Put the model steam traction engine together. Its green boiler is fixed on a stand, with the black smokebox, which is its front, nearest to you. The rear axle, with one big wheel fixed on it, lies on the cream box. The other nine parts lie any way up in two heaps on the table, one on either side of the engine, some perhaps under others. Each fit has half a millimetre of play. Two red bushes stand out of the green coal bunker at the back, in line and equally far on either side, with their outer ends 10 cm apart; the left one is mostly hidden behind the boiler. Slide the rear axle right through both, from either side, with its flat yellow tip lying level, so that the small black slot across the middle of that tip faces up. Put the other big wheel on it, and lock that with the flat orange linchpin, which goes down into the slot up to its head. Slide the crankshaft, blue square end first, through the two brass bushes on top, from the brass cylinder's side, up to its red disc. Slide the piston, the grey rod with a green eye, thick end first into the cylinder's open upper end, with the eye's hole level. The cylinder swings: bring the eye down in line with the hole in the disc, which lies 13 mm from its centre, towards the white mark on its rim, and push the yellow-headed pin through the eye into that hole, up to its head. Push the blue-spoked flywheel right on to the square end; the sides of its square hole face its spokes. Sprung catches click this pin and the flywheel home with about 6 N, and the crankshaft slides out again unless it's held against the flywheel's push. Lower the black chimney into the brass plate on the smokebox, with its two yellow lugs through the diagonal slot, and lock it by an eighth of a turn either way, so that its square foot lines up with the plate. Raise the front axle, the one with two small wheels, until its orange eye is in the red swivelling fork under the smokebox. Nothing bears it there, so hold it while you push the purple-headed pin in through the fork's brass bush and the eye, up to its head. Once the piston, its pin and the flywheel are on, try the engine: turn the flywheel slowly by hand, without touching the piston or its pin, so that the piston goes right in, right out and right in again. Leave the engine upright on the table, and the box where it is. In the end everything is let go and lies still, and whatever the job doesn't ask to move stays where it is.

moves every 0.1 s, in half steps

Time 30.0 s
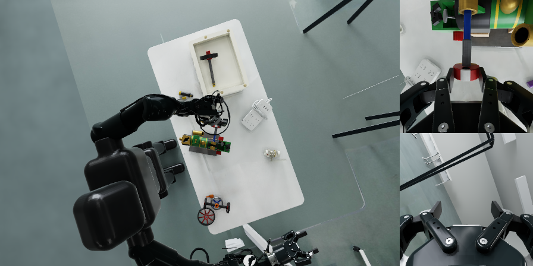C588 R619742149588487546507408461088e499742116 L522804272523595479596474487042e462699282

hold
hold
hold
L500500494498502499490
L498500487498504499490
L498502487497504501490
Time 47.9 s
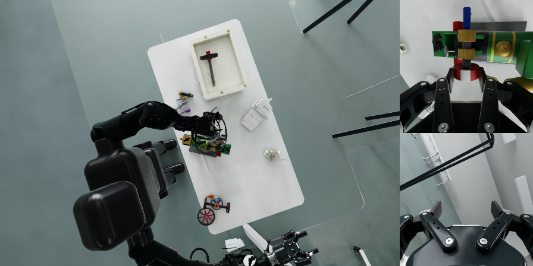C588 R619742149588487546507408461088e499742116 L520803254523596483595474482042e462695275

hold
L499500497
L497500495500504500490
L497500489
L497500484
L496500480
L500500500
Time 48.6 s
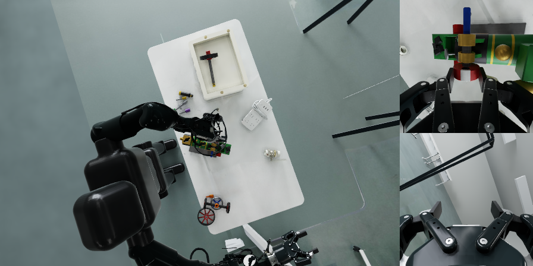C588 R619742149588487546507408461088e499742116 L519803253523596482594474480042e463695274

L500500500
hold
hold
hold
L499500496
L499502491497500501490
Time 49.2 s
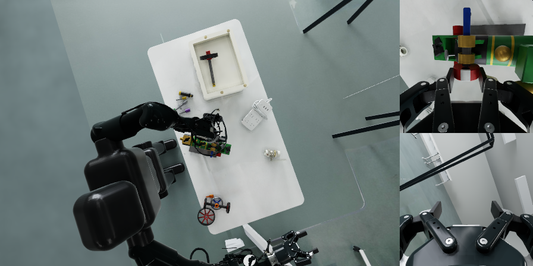C588 R619742149588487546507408461088e499742116 L519803252523596482595474480042e463695274

L499502491
L499502491
L500500500
hold
hold
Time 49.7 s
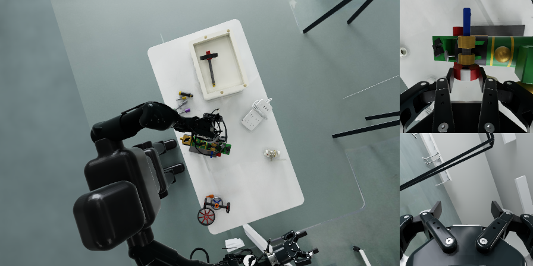C588 R619742149588487546507408461088e499742116 L519803252522596481595474481042e463695274

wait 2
L499500497
L499502496
L498502493
L499502491
L500500500
hold
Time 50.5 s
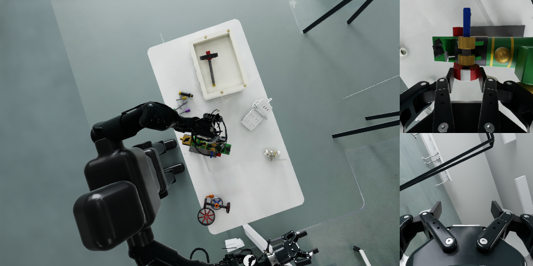C588 R619742149588487546507408461088e499742116 L519803252522596481595474481042e463695274

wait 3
L499500497
L499500496
L499502496
L499502496
L502502494
L502500494
L502498494
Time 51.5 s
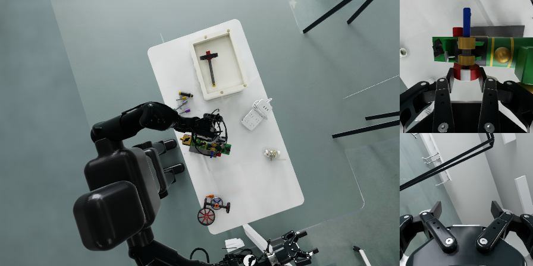C588 R619742149588487546507408461088e499742116 L519803252522596481595474481042e463695274

L501498496
L499498496
L497498495
L497500497
L496502499
L497502501
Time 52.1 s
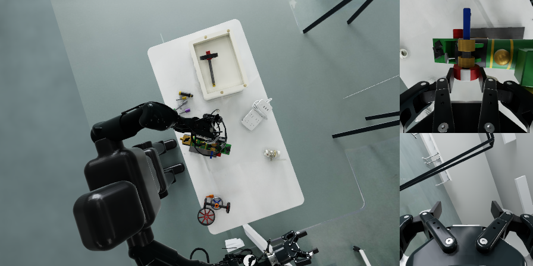C588 R619742149588487546507408461088e499742116 L519803251522595481595474481042e463695274

L499504502
Le501506509
L502502501e501506509
hold
L500500500
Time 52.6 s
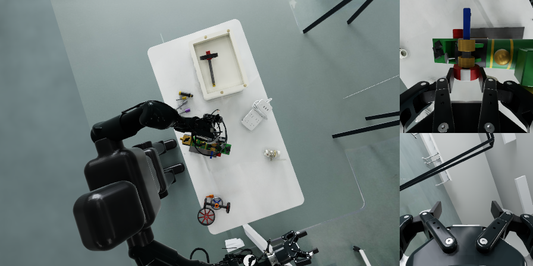C588 R619742149588487546507408461088e499742116 L519803251522596481595474480042e463696275

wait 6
L501500498
L500500494
L498500493
L499502491
L499502491
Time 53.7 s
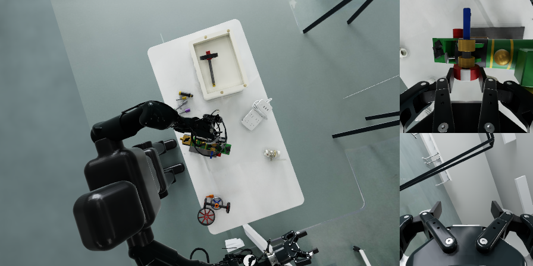C588 R619742149588487546507408461088e499742116 L519803251522596481595474481042e463696275

L499500491
L500500500
hold
hold
hold
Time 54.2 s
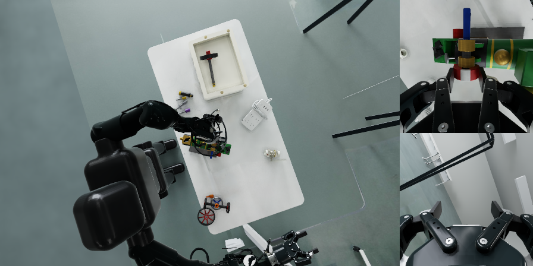C588 R619742149588487546507408461088e498742115 L519803251522596481595474481042e463696275

hold
R480520502493494502460
R461542504486488504460
R449556500481484506460
R448556499481484506473
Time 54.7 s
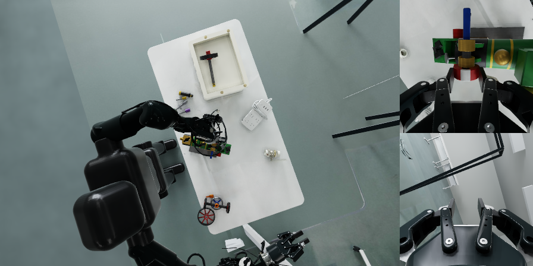C588 R612749151584493554512406469045e495742111 L519803251522596481595474481042e463696275

R448556499481486506485
R469534498488492504495
R469534498488490504500
R455546502484486505500
R449558502481484506500
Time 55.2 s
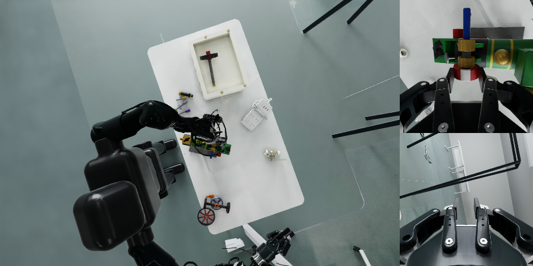C588 R600762152576506565520403486031e490740105 L519803251522596481595474481042e463696275

R469534498489490503500
R469532498491492503500
R455544502485486506500
R446556503481484506500
R469532498488492504500
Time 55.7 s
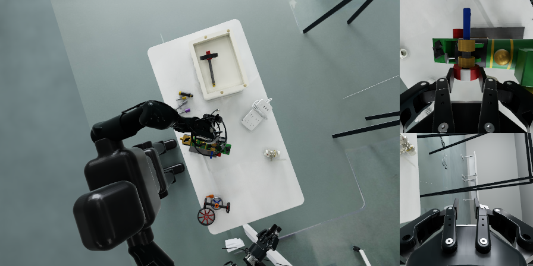C588 R591771153569516571524403500031e487739101 L519803251522596481595474481042e463696275

R468534500488490504500
R455546502484486505500
R446556503483484507500
R468532502491490503500
R468532500491492503500
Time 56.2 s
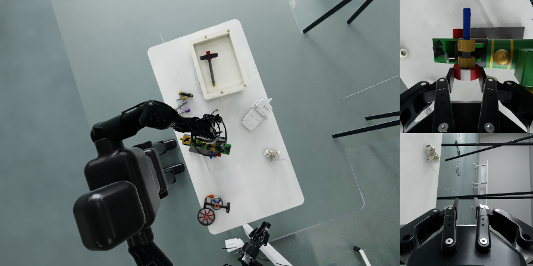C588 R581782154560528575527405514031e485737099 L519803251522596481595474481042e463696275

R455544502484486505500
R446556503481484506500
R468532502491492503500
R468534502490490505500
R457544502484486505500
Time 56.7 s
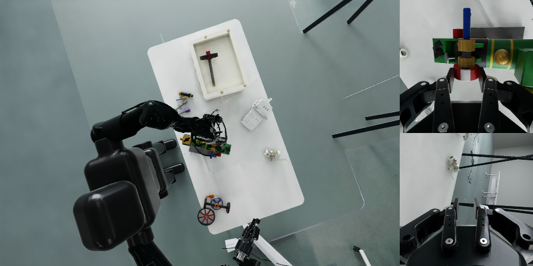C588 R570793155549541577528409530031e483736098 L519803251522596481595474481042e463696275

R449552502481484506500
R468532502491490503500
R468532502491492503500
R454546504485488506500
R444556502481484506500
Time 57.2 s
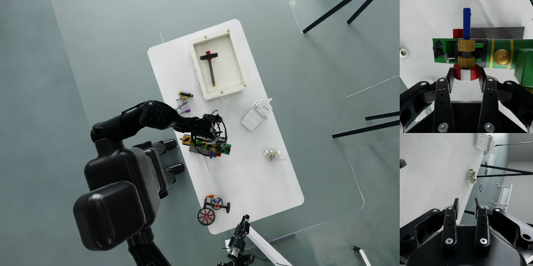C588 R561802155540551576527414543031e482736097 L519803251522596481595474481042e463696275

R468532500488490504500
R468532502490490505500
R457544502485486506500
R447552506483484507500
R466532506491490503500
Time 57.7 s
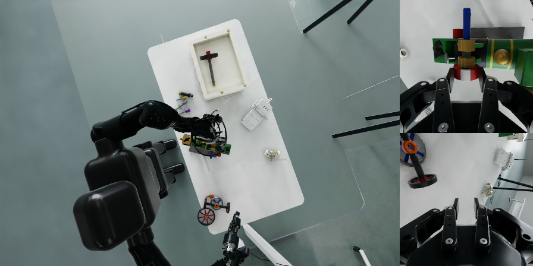C588 R550813156529563572525422558031e482736097 L519803251522596481595474481042e463696275

R466532506491490503500
R454546504484486505500
R443556506481484506500
R466532506490490505500
R471534505492490506500e512502508
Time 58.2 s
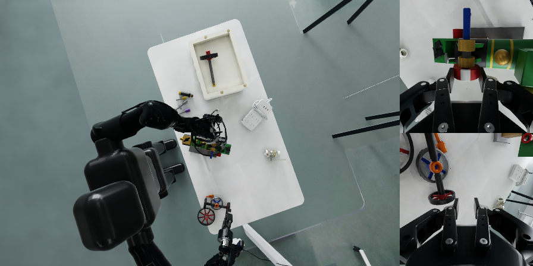C588 R540823157519572567521430569031e482736097 L519803251522596481595474481042e463696275

R470544502488488504500
R475540506489488503500
R481530506491490501500
R484522503493494502500
R493520502
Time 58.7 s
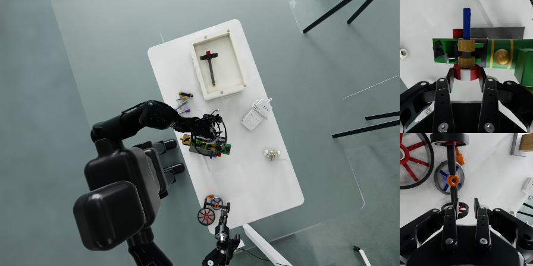C588 R534833157511578561517438577031e484738099 L519803251522596481595474481042e463696275

R497520503
R497522501497498501500
R497520501
R497516501
R499514502
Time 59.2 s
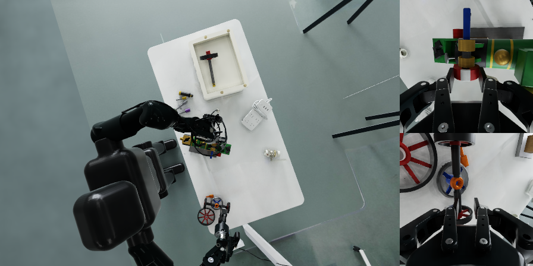C588 R534837157510579560516439577031e485741101 L519803251522596481595474481042e463696275

R498516499
R498514499
R498508499
R498504499
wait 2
R498508499
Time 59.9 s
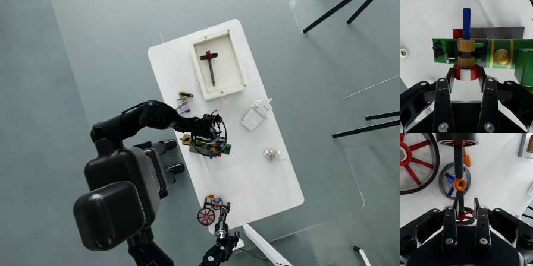C588 R534839157510579560516439577031e485743101 L519803251522596481595474481042e463696275

R499514497
R499510497
R498510499
R498514499498498499500
R498512499
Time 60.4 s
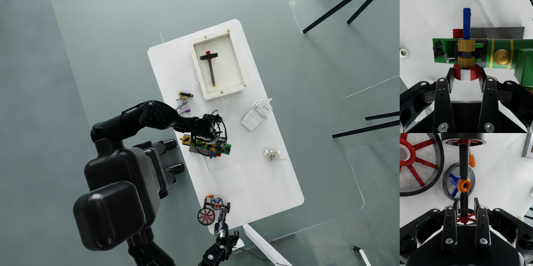C588 R533842157510579560515439578031e486744102 L519803251522596481595474481042e463696275

R499510502
R500514500
R498512499
R498510499
R500514500
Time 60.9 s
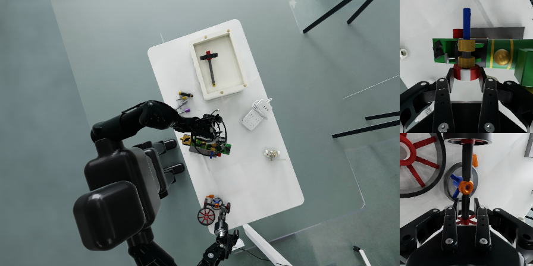C588 R534844157510579560515439578031e486746103 L519803251522596481595474481042e463696275

R498512499
R496510501
R498508499
R498506499
R498504499
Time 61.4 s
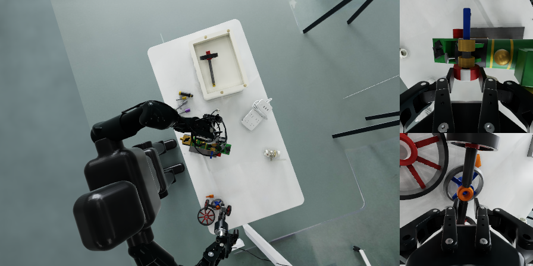C588 R534846157510580560515439578031e486748104 L519803251522596481595474481042e463696275

R498502499500500500469
R498502499500500500469
R497500501500500500482
R498502499499500502484
R498502499499500502484
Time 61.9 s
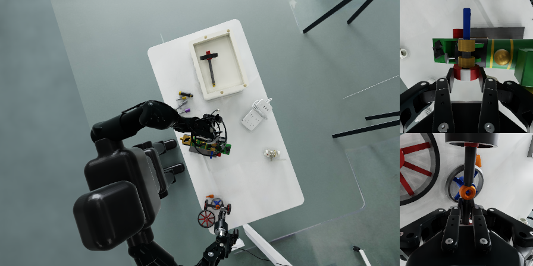C588 R533846157510580560515439578016e486748104 L519803251522596481595474481042e463696275

R500500500500500500484
hold
hold
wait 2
R500470500
R502440501
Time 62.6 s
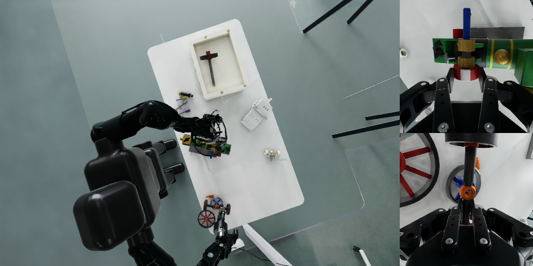C588 R533843157509580560516440578016e486746103 L519803251522596481595474481042e463696275

R520428503507510498490
R532436504509520497490
R530456504511530497490
R524468504515534499490
R521476501516534501490
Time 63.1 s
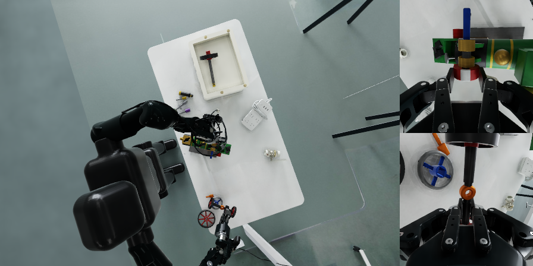C588 R539831159523574564530432568016e483739098 L519803251522596481595474481042e463696275

R524476504515534501490
R524478504514534503490
R523478506516534503490
R526478504515536505490
R523478506515534507490
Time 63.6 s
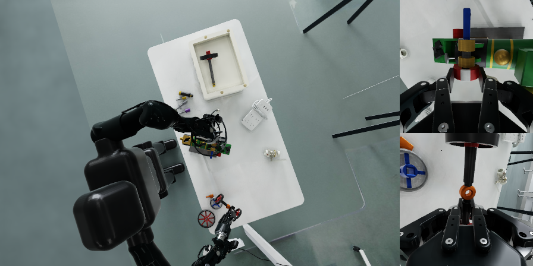C588 R546825160542566563550426544016e480738096 L519803251522596481595474481042e463696275

R524478504515534507490
R527476503515534507490
R527478503515532507490
R527476503516532510490
R527478503517532512490
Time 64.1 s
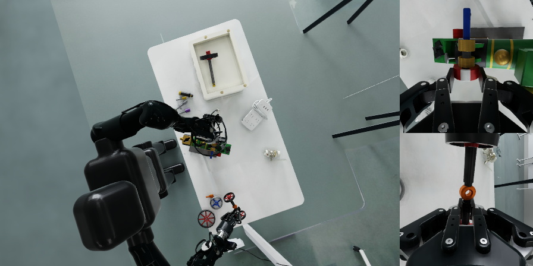C588 R554819160557561555567427513016e479738095 L519803251522596481595474481042e463696275

R527476501517532512490
R528478499515532513490
R528478499515532513490
R530474499517530512490
R530474499519528513490
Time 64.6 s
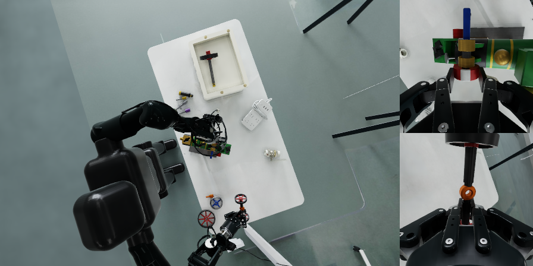C588 R561815159563562546575437481016e479738096 L519803251522596481595474481042e463696275

R532476494518528515490
R532478492518528516490
R532480486518530516490
R533482484518528515490
R530488479518528515490
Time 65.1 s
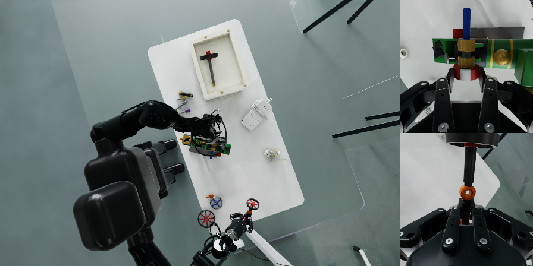C588 R567811156564566540576453455016e480739097 L519803251522596481595474481042e463696275

R528494473520528517490
R516506476521526518490
R510514476521526518490
R498526482521526520490
R494530487521526520490
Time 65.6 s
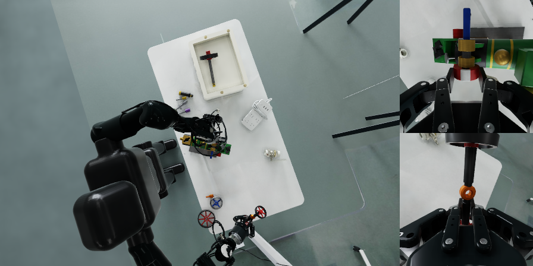C588 R569815150561570538567480428016e481742098 L519803251522596481595474481042e463696275

R489532496521524520490
R485532499521524520490
R484530505523524518490
R485528508525524519490
R484528509525522519490
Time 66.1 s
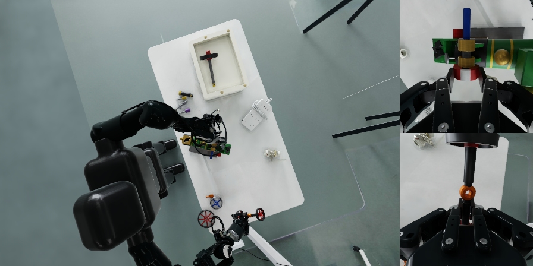C588 R565823152556572541551508415016e479747099 L519803251522596481595474481042e463696275

R485528512525522519490
R485526514525522519490
R484526516525522519490
R484524518525520519490
R485524518528520518490
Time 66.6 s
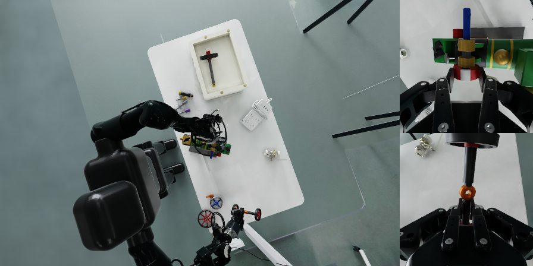C588 R560829156552571548531536412016e478753100 L519803251522596481595474481042e463696275

R487522521528520516490
R486522523528520516490
R487520525530520517490e497518509
R489518526530520517490e497518509
R494516525528520516490
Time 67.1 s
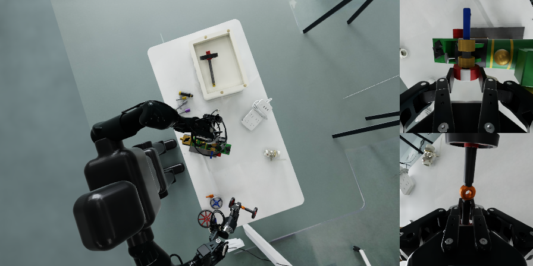C588 R557834163551565557509562422016e476759103 L519803251522596481595474481042e463696275

R495514528530520517490
R492516529531520515490
R494512532532520513490
R496508532532518513490
R497506533532518511490
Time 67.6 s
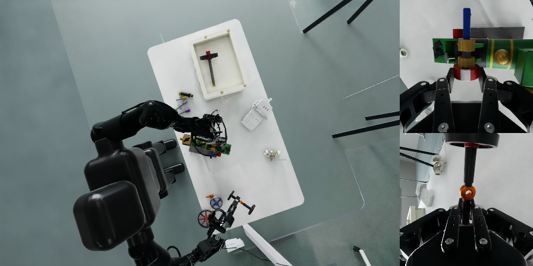C588 R555836172554553565488581443016e473766108 L519803251522596481595474481042e463696275

R504498533532520511490
R504494531532520513490
R512492534530518512490
R514494534525516508490
R511494525515510505490
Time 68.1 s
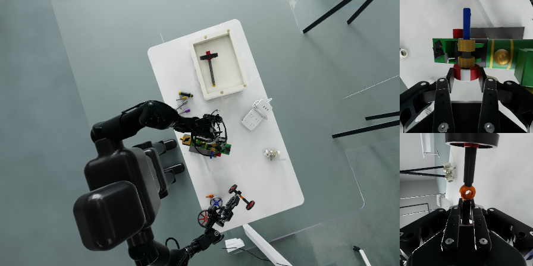C588 R557835180559542569473591468016e471772113 L519803251522596481595474481042e463696275

R506506513508504503490
R506516502
R506518502
R506514502
R504512501
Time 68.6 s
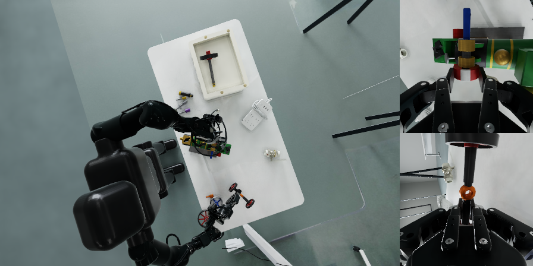C588 R557839181560541569472591470016e472774117 L519803251522596481595474481042e463696275

R504512501
R506512502
R506510502
R504504501
Re508494496
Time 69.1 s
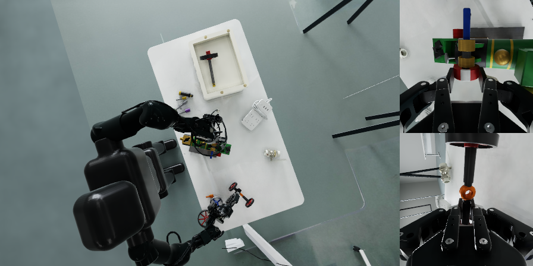C588 R557841182559541569472591470016e473775119 L519803251522596481595474481042e463696275

R503498499e508492496
R508496494
R508494496
R505496497
hold
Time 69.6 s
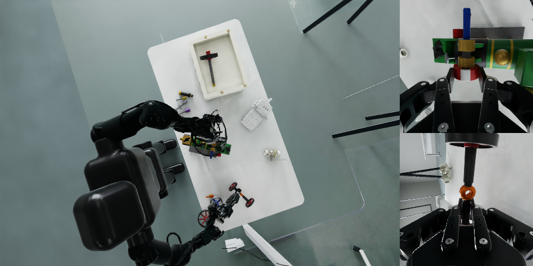C588 R558841181560541569472591470016e474774119 L519803251522596481595474481042e463696275

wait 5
R500504500501500498490
R500510500501502496490
R500516500
R499518502503502497490
R501516503
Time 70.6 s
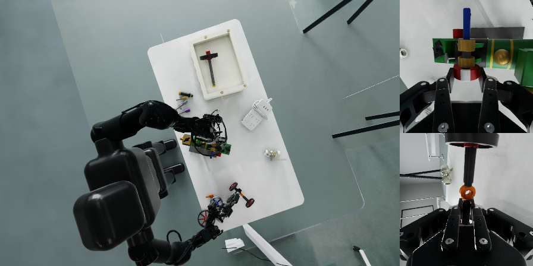C588 R558843181562538569475593471016e475776121 L519803251522596481595474481042e463696275

R497518503503502499490
R499510504
R497508501
R500504500
R500504500
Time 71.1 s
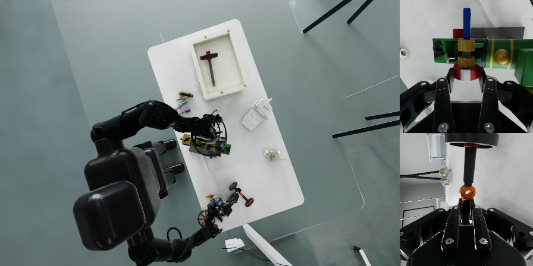C588 R558845181563537568475593473016e476777124 L519803251522596481595474481042e463696275

R499504502
R497504501
R497504501
hold
hold
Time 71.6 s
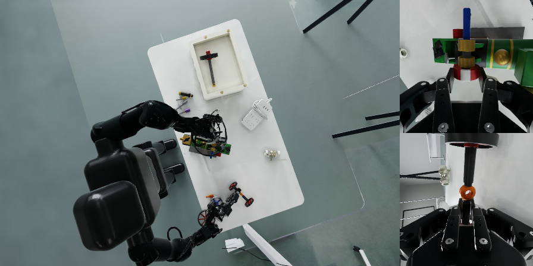C588 R558846181563537568475593473016e476777124 L519803251522596481595474481042e463696275

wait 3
R500500500500500500514
R500500500500500500510
R500500500500500500508
hold
hold
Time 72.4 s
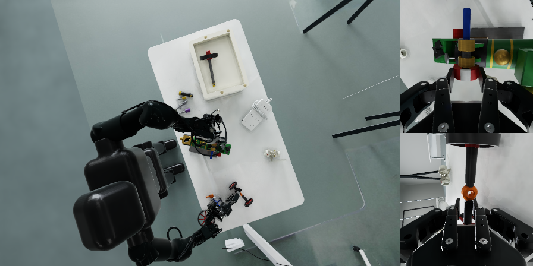C588 R558846181563537568475593473025e476777124 L519803251522596481595474481042e463696275

hold
hold
hold
R494492475498498499500
R486482449
R484486448485488499500
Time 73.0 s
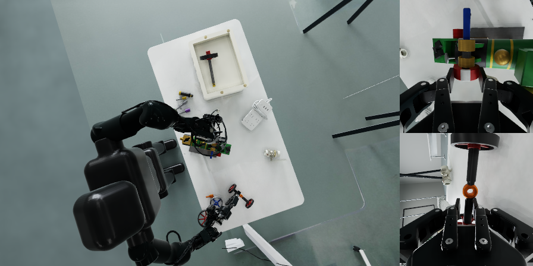C588 R556844176561538569476592470025e475775119 L519803251522596481595474481042e463696275

R482492465475476498500
R485488476473472497500
R486486478472474497500
R485484482472472495500
R482484484474472496500
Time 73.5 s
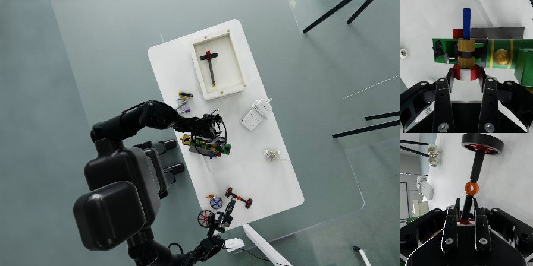C588 R551842171544555571488582444025e477766110 L519803251522596481595474481042e463696275

R485484482472474497514
R482486484472472497514
R481486487474472496509
R482488485473472497500e527450484
R479486489473472497500e530446487
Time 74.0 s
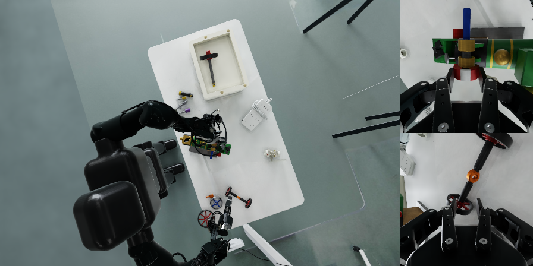C588 R544841168527571565506566425039e482756106 L519803251522596481595474481042e463696275

R486482485472472495500
R483482488472472495500
R480486489472472495500
R479486493474472496500
R479488493473472497500e530454506
